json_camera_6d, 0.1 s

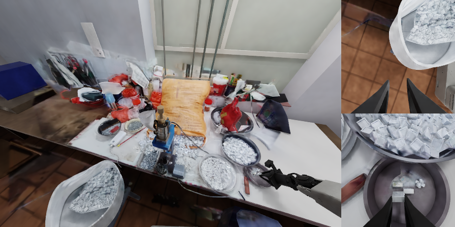R 594 401 699, -25 30 92, 88 -33 35, 19. L -675 500 396, -3 38 92, 100 -7 6, 29. Base. Camera 833, -1 -74 -67
{"right": {"position": [0.594, 0.401, 0.699], "rotation": [-0.413, -0.893, 0.181, 0.875, -0.334, 0.350], "gripper": 0.019}, "left": {"position": [-0.675, 0.500, 0.396], "rotation": [-0.083, -0.921, 0.380, 0.996, -0.065, 0.059], "gripper": 0.029}, "base": [0.000, 0.000, 0.000]}

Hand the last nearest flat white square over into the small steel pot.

{"right": {"position": [0.592, 0.404, 0.702], "rotation": [-0.411, -0.894, 0.179, 0.876, -0.332, 0.351], "gripper": 0.000}, "left": {"position": [-0.675, 0.500, 0.396], "rotation": [-0.085, -0.921, 0.379, 0.996, -0.066, 0.061], "gripper": 0.030}, "base": [0.000, 0.000, 0.000]}
